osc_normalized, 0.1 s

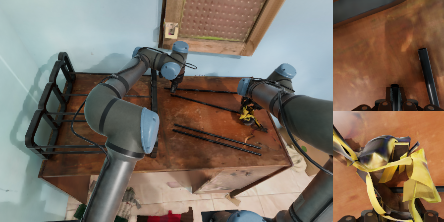R 566 -559 48, 4 11 -99, 30 95 12, 46. L 694 -162 15, -7 0 -100, 95 -32 -6, 10. Camera 4 8 856, 56 -12 -82, -7 -99 10

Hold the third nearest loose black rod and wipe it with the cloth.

[0.000, 0.000, 0.000, 0.000, 0.000, 0.000, 0.85, -0.002, 0.001, 0.002, 0.000, 0.000, 0.000, 1.00]
